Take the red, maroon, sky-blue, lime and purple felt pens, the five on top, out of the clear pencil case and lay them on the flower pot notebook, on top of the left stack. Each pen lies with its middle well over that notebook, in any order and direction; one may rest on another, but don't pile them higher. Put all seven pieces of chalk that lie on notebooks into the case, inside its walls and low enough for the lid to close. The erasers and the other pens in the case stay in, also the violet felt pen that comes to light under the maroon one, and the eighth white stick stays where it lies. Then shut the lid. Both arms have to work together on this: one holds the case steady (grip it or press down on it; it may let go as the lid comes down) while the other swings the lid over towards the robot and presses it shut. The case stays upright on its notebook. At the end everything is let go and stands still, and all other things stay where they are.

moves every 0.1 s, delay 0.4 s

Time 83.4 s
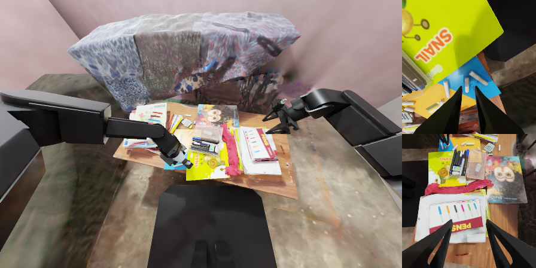C559 R565605321442581505508500600063e628566256 L466639298502600499437501422025e405544300

L498508500
L498509498
L499509496
L499508496
L500506497
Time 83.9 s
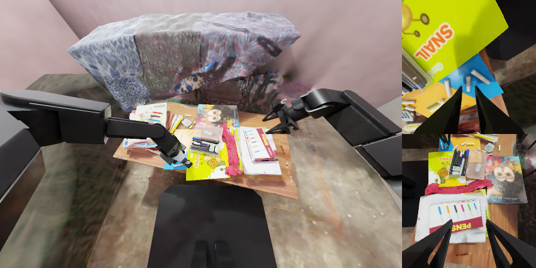C559 R565605321442581505508500600063e628566256 L466640299502600501437502422025e405544300

L501505497
L502505497499501501475
L503504496499501501475
L504503495499501500488
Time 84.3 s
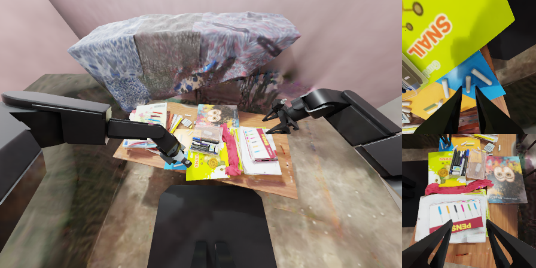C559 R565605321442581505508500600063e628566256 L465642300501600501438501422025e406544300

L502503495499501500494
L502503494499501500494
L501503495499501500494
L502502495
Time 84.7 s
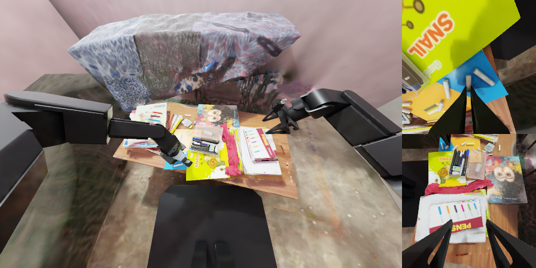C559 R565605321442581505508500600063e628566256 L465642300501600501438502422006e406545300

L502502496
L502502496
L501502496
L501502496
L501502496
L501502496
L501502496
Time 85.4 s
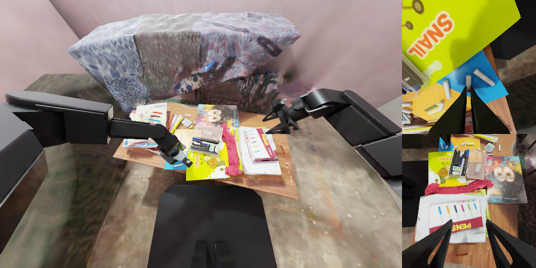C559 R565605321442581505508500600063e628566256 L465642300501600501437502422006e406545300

L501501496
L501502496
L501502496
L501501496
L501501496
L501498498
L502495500
L502491503
L502488506
L502477506
L501467508
L510464514502496499494
L520466515501493498494
L535477524502486498494
L550485531503480498494e528508515
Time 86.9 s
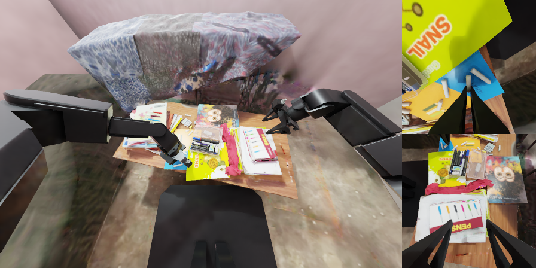C559 R565605321442581505508500600063e628566256 L465638300499600499437499422006e407543301

L556491532503481498494e535515516
L548497530501480499494
L534501522499483500494
L529501520500486499494
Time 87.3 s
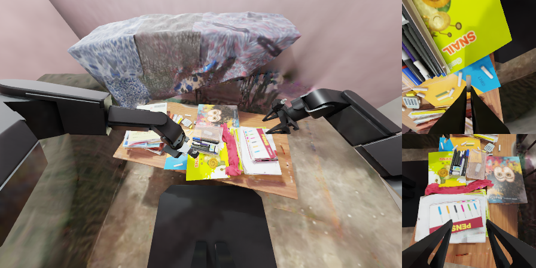C559 R565605321442581505508500600063e628566256 L477629306500600500453500412006e411541304

L515507514500491500494
L507513508500496500494
L501513505
L498511504
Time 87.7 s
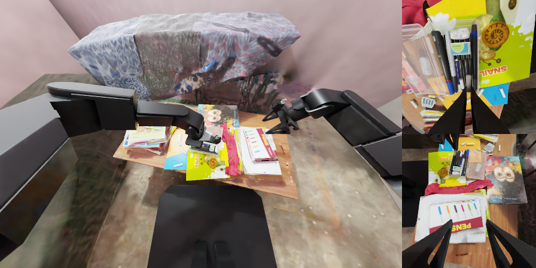C559 R565605321442581505508500600063e628566256 L492629314501600500473500404006e422546308

L498505504
L498501504
L499497504501500500514
L499496506501500500507
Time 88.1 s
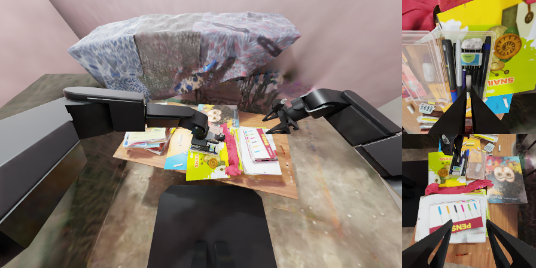C559 R565605321442581505508500600063e628566256 L496634315501600500478500402006e427549309

L498490507501500500505
L498483508
L490482500501496500512
L482481494501492500512
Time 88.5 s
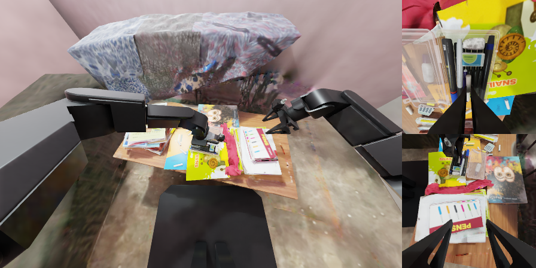C559 R565605321442581505508500600063e628566256 L496635316501600500479500402015e427549309

L468485475500487498508e455502478
L455491464500483498500e443506468
L451496449498483498500
L453496448498484499500
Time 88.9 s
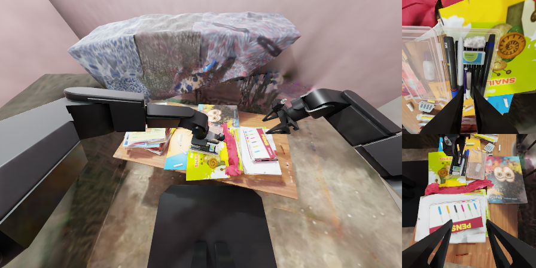C559 R565605321442581505508500600063e628566256 L494632315500600501483500401024e422550306

L462498455498486498500
L467502463499487499500
L481508478500493499500
L490512487
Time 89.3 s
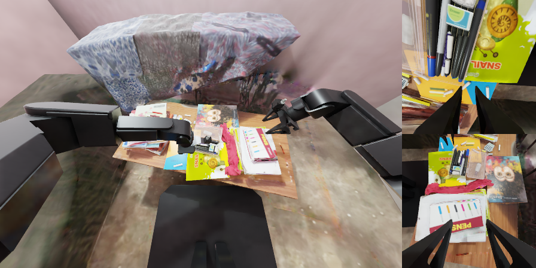C559 R565605321442581505508500600063e628566256 L476631301500600501510501401025e405552296

L494512497
L493512498
L493511501
L493510502
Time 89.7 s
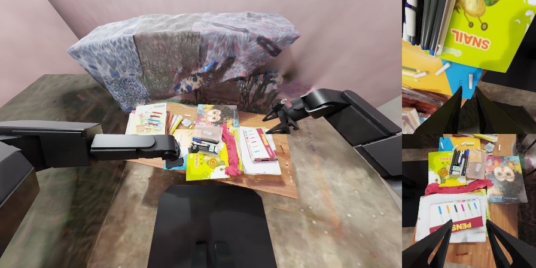C559 R565605321442581505508500600063e628566256 L469634292503600501522501402025e396554287

L494506501
L494503501
L496501501
L496500502
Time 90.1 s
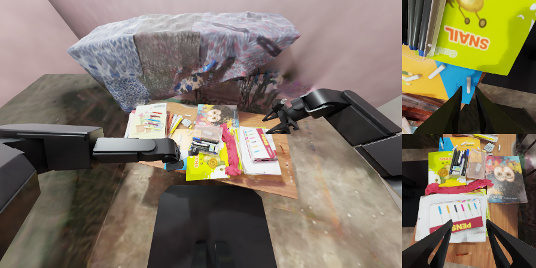C559 R565605321442581505508500600063e628566256 L468638292503600501522500402025e396556286

L496500502
L496500501
L496500502
L497500502
L498499502
L499499502
hold
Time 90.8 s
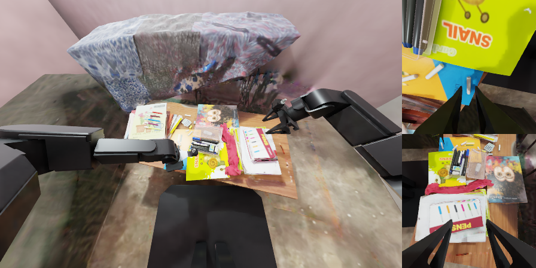C559 R565605321442581505508500600063e628566256 L467639291502600500522500402025e396556286

hold
L499503497
L498507495
L499508495
L499509495
L500508497
L499507498
L500505499
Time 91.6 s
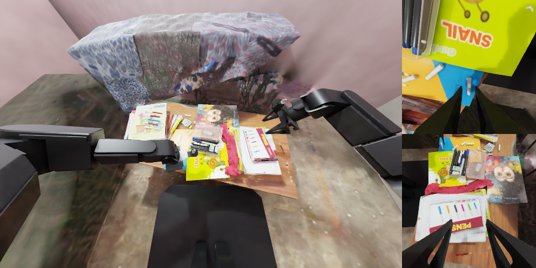C559 R565605321442581505508500600063e628566256 L467640291502600501521501402025e396556286

L501504499
L502503499499500500475
L503502498499500500475
L504501497499501500487
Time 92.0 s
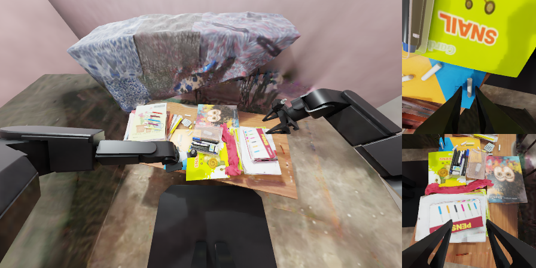C559 R565605321442581505508500600063e628566256 L466642291501600501522501403025e396557286

L505501497499501499494
L505501497499501499493
L502501498499500500493
L501501498
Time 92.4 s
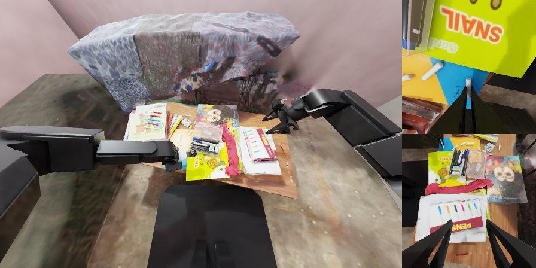C559 R565605321442581505508500600063e628566256 L465642292501600502523501403007e396557286

hold
hold
hold
L501495501
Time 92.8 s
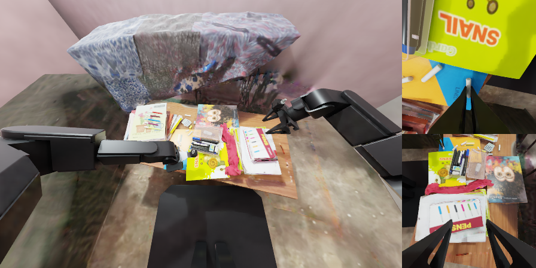C559 R565605321442581505508500600063e628566256 L466642292501600501522501402007e397557286

L501488503
L503473505
L503460508
L517458520503507497493
L526464530503513497493
L538479541503519498493
L552487550504523497493
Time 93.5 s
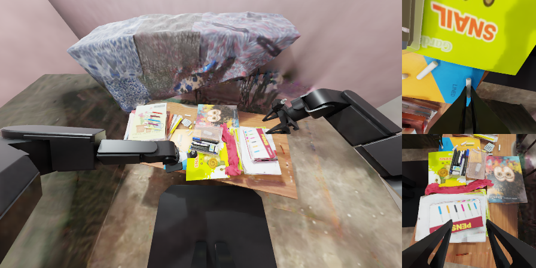C559 R565605321442581505508500600063e628566256 L466638290498600497522498402007e398555288

L543494550504519500493
L531496544504514501494
L516504530502508501494
L507511520502503501494
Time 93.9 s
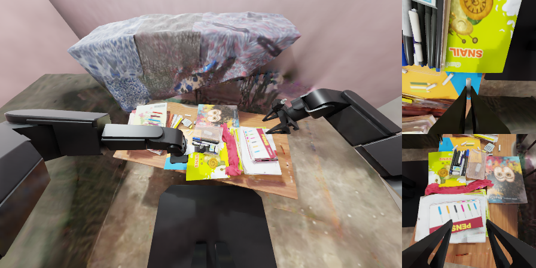C559 R565605321442581505508500600063e628566256 L481630299502600497494498400007e406551297

L499512512
L497510508
L498505504
L499503501
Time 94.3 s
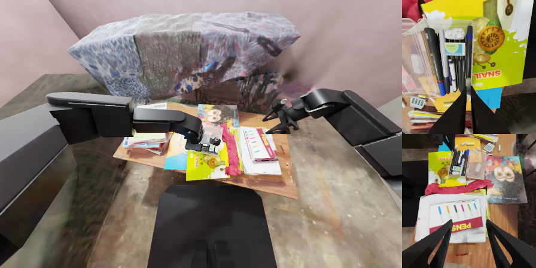C559 R565605321442581505508500600063e628566256 L491632309502600499479499402007e419550305

L500498503501501500514
L500496505501501500506
L499490507501500500505
L499485508
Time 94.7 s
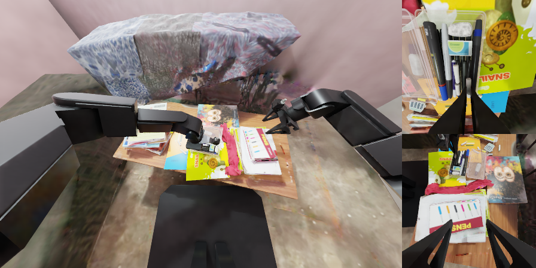C559 R565605321442581505508500600063e628566256 L490635311501600500480500402007e420550306

L491482506501506500512
L483480506502512499512
L468483505503519499508
L451490498503526501500
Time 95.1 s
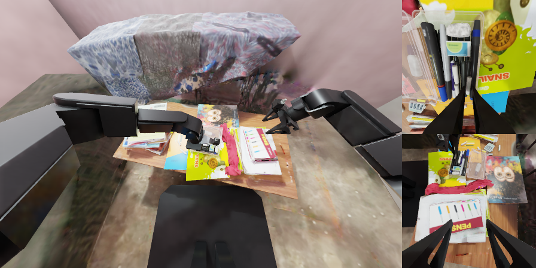C559 R565605321442581505508500600063e628566256 L490635311501600499479499402013e420549306

L451497496502524502500
L463499497501520500500e476489489
L480503499501511500500e486499492
L489506500
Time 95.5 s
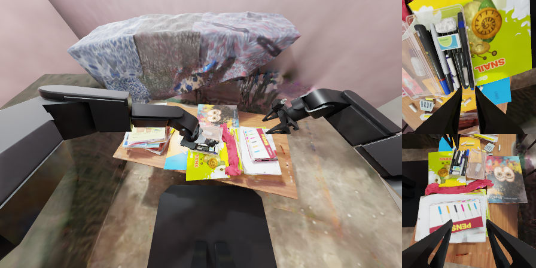C559 R565605321442581505508500600063e628566256 L481631311502600499452500412025e416545306

L497508501
L498508501
L498506504
L497506505
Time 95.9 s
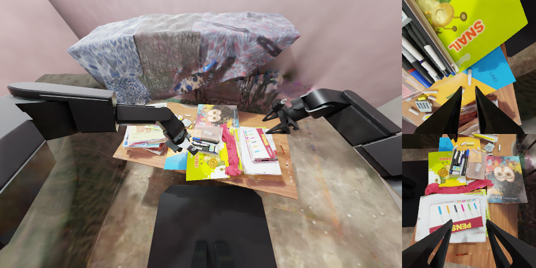C559 R565605321442581505508500600063e628566256 L471634309500600499436500423025e410542303

L497502505
L497499504
L498498505
L498498504
